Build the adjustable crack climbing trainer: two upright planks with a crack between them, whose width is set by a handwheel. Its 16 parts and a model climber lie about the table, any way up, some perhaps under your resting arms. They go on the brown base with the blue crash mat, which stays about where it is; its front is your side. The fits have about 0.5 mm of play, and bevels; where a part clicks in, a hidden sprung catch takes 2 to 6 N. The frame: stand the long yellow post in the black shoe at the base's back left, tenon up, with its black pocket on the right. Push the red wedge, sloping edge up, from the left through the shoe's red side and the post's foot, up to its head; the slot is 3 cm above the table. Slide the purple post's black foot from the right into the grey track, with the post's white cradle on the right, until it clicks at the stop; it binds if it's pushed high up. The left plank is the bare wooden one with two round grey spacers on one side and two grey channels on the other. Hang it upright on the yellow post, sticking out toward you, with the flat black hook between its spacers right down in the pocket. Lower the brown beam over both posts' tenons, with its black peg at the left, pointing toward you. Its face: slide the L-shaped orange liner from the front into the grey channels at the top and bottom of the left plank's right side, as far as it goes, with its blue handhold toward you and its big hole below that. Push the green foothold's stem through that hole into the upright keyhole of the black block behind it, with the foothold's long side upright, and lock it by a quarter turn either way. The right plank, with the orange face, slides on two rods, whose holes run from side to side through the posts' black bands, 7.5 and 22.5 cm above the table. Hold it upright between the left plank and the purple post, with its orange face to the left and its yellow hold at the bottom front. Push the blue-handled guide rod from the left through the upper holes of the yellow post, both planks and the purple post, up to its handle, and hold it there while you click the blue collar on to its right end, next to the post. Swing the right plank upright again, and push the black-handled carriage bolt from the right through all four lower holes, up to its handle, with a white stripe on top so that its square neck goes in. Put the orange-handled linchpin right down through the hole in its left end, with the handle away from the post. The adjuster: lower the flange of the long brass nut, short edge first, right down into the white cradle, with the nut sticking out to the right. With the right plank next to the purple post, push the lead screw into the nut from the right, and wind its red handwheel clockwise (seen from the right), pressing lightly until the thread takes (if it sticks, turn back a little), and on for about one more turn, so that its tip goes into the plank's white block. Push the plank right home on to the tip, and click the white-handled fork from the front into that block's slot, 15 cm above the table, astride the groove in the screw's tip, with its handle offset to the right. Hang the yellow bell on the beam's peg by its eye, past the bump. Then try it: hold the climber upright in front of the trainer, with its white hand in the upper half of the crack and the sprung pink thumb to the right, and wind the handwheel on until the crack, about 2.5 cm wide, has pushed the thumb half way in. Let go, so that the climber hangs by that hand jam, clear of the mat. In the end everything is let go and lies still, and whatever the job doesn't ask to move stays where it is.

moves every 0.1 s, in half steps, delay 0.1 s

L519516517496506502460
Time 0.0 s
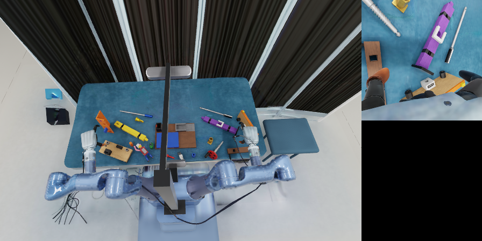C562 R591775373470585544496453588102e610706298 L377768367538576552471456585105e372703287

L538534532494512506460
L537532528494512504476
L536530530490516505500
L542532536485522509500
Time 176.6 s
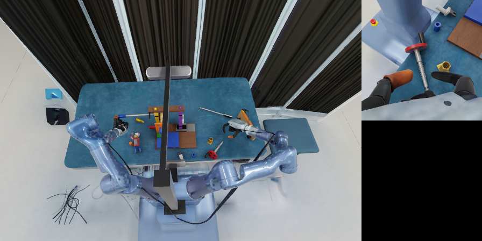C562 R570773370448575459442504581027e609695304 L399761398476475594497597525018e408665334

L504498502
L504498502
L510498501502502502490
L514500501504504502490
L518502501502506498490
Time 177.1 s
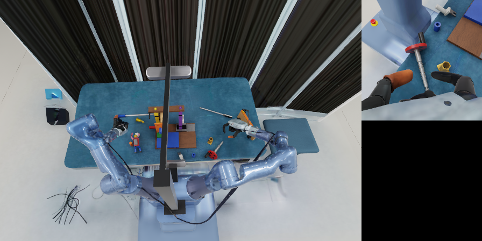C562 R570773370448575459442504581027e609695304 L399761398476473593496596527018e407665334

L522504499500508496490
L526502501498506496490
L530500502
L536498504
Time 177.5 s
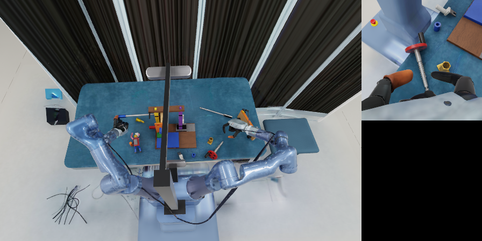C562 R570773370448575459442504581027e609695304 L399761398475474593497597526018e407666334

L500500500500500500490
L500500500
hold
hold
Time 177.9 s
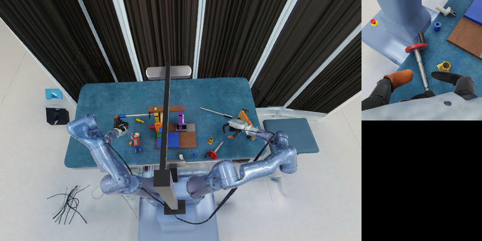C562 R570773370448575459442504581027e609695304 L399761398475474593497597526018e407665334

hold
L504500500500504500490
L504500500500506502490
L506500500
L510502501
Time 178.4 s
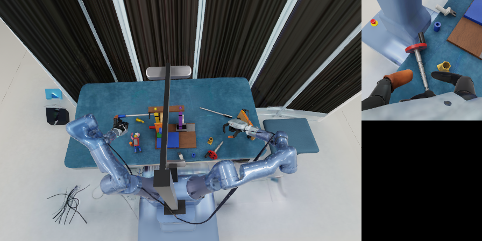C562 R570773370448575459442504581027e609695304 L399761398476474594497596526018e407666334

L510508501500504496490
L510514501500504492490
L508516502500504492490
L508512502500504494490
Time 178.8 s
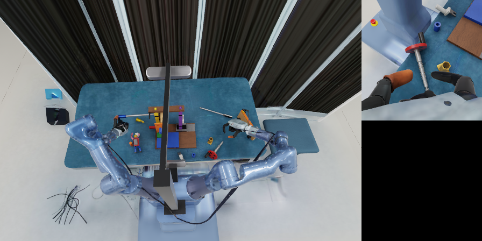C562 R570773370448575459442504581027e609695304 L399763398476474594500596526018e406667334

L510504497500500498490
L511498491498496500490
L511498487498496502490
L511494487498498504490
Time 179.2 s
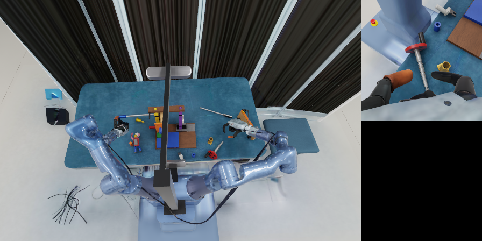C562 R570773370448575459442504581027e609695304 L399762397473474593499596527018e407667334

L511494489498500506490
L511492491498500506490
L510492495498502508490
L510492499498506508490
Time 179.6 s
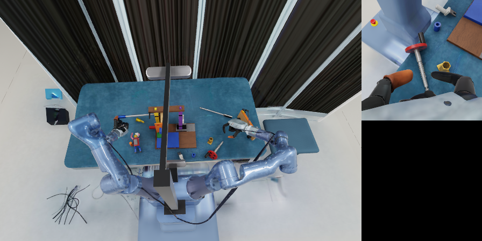C562 R570773370448575459442504581027e609695304 L399760396472473592494596526018e410665335

L510494501498506506490
L510496505498508504490
L509498511500512504490
L509498511500512502490
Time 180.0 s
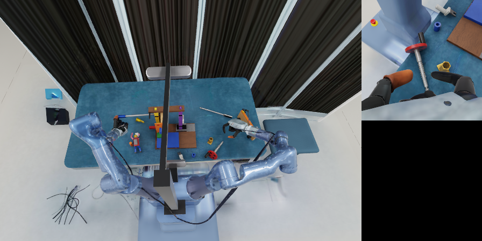C562 R570773370448575459442504581027e609695304 L399759397476473593491596526018e411663335

L507502510500510500490
L507504512500510498490
L507506514500510496490
L507508512500508496490
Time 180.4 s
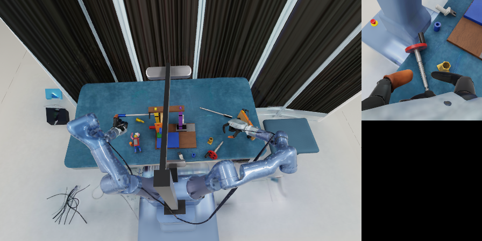C562 R570773370448575459442504581027e609695304 L400760399482474595494597526018e408664334

L499510510500504494490
L492512508500502494490
L492512502500500494490
L492514498500496492490
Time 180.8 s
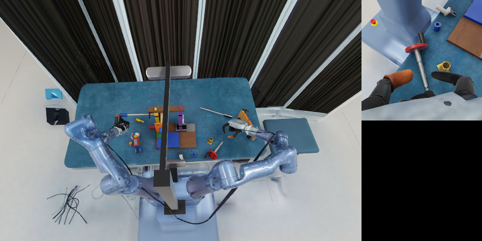C562 R570773370448575459442504581027e609695304 L401762400483475595499597526018e405666333

L492510498500496494490
L494504494500494496490
L497504488500490496490
L497504490500492498490
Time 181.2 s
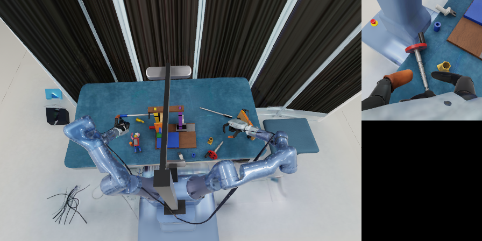C562 R570773370448575459442504581027e609695304 L401763399478475594502596526018e404667333

L496498494500496502490
L496492494500498506490
L494488494499500510490
L494492496500500508490
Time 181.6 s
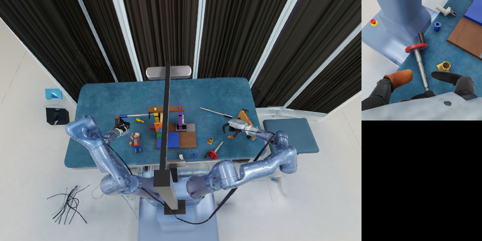C562 R570773370448575459442504581027e609695304 L401762398478474594499596526018e406666334

L500496498
L504500500
L508502500
L510502499
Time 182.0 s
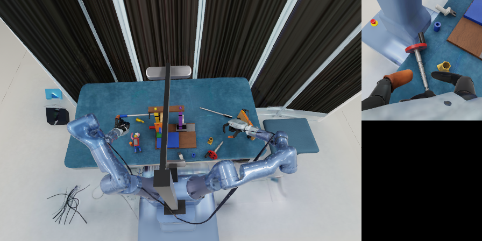C562 R570773370448575459442504581027e609695304 L401761398477473594497596527018e408665335

L508502498
L508502500
L508502500
L508502500
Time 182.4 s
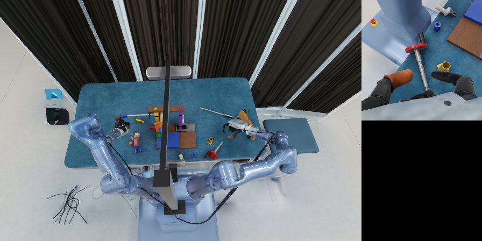C562 R570773370448575459442504581027e609695304 L401761398477473594496596526018e409666335

L508502500
L508502500
L508502500
L508502500
L506502498502502500490
L502500498506502500490
L502502498
L504502498
L504502498
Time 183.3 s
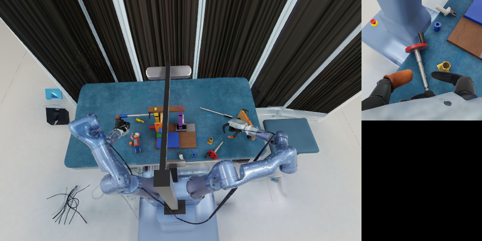C562 R570773370448575459442504581027e609695304 L401761398477471593496596529018e409667336

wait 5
L510502501
L516502501
L520502501500504500490
L520502499500508496490
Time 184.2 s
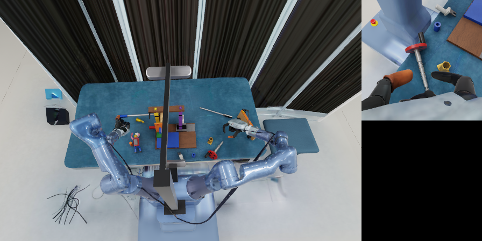C562 R570773370448575459442504581027e609695304 L401761398476471592496596529018e409667336

L526502499500510494490
L532500502500508498490
L536500504500506502490
L500500500500500500490
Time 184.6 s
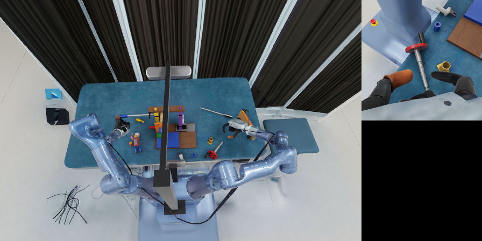C562 R570773370448575459442504581027e609695304 L401761398475470592496595530018e409667336

L500500500500500500490
hold
hold
hold
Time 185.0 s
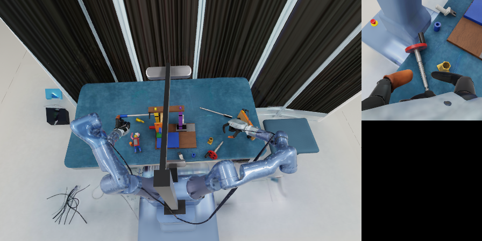C562 R570773370448575459442504581027e609695304 L401761398474470592496595529018e409667336

hold
L504500500500506502490
L504500500500510502490
L506500500500508502490
L510502501
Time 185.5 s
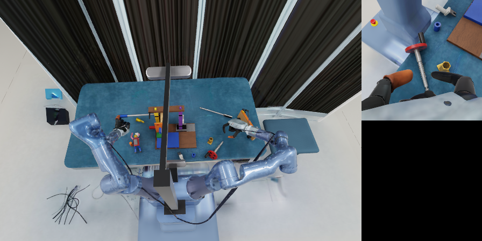C562 R570773370448575459442504581027e609695304 L401761398478470593496595530018e409667336

L510508501500502498490
L508514500500502494490
L508516500498502492490
L508514500498502492490
